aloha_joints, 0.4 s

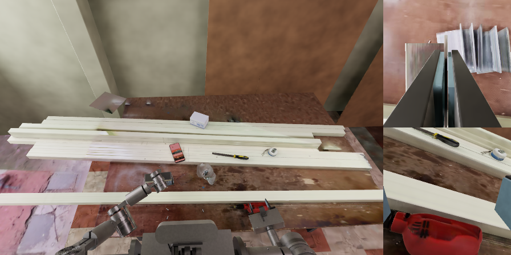R joints 59 -86 71 118 -46 -25 -153, 312 -398 147, 93 3 -37, 13 -96 26, 82. L joints -125 -101 148 -74 -4 92 -62, 521 163 90, 38 3 -92, 6 -100 -1, 1. Camera -95 -6 1280, 66 -3 -75, -5 -100 0
[-2.190, -1.768, 2.591, -1.300, -0.078, 1.611, -1.090, 0.02, 1.027, -1.498, 1.242, 2.065, -0.803, -0.438, -2.665, 1.00]

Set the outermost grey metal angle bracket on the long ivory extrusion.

[-1.980, -1.734, 2.713, -1.637, 0.042, 1.787, -1.099, 0.00, 1.027, -1.498, 1.242, 2.065, -0.803, -0.438, -2.665, 1.00]
